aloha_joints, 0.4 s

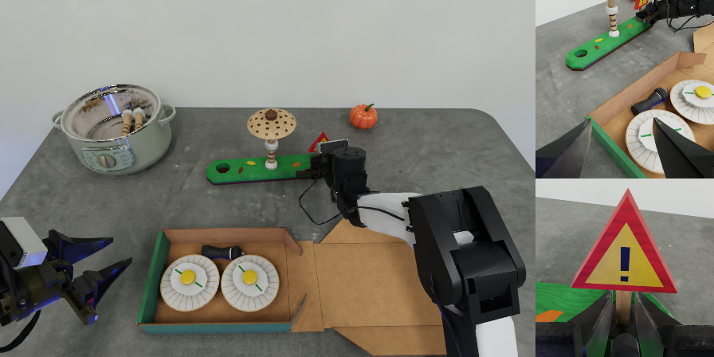R joints 12 136 86 32 0 0, 630 -169 43, 91 19 -35, 21 -98 0, 16. L joints -2 51 34 -15 34 23, 287 199 179, 68 -57 -46, -66 -75 -4, 48. Camera 73 -34 605, 65 0 -76, 0 -100 0
[-0.029, 0.894, 0.595, -0.263, 0.586, 0.401, 0.54, 0.218, 2.378, 1.500, 0.556, 0.001, -0.002, 0.19]

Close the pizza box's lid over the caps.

[-0.598, 1.114, 0.685, -0.229, 0.222, 0.289, 0.55, 0.201, 2.170, 1.222, 0.596, -0.043, -0.041, 0.45]
